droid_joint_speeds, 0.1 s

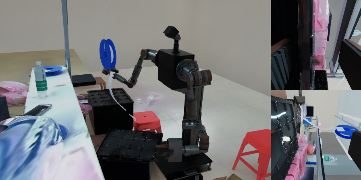R joints -81 69 140 -97 118 120 -147, 384 -373 1148, 2 100 0, -2 0 100, 71. L joints -82 -95 18 -101 -96 79 -5, 388 609 921, 95 -32 -1, 1 -2 100, 46. Camera 950 1734 1774, -32 -88 -34, -94 35 0

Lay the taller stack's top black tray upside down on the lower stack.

[0.00, -0.08, 0.05, 0.09, 0.06, 0.05, 0.00, 0.00, 0.10, 0.01, -0.09, 0.01, -0.10, 0.07, 0.00, 0.37]
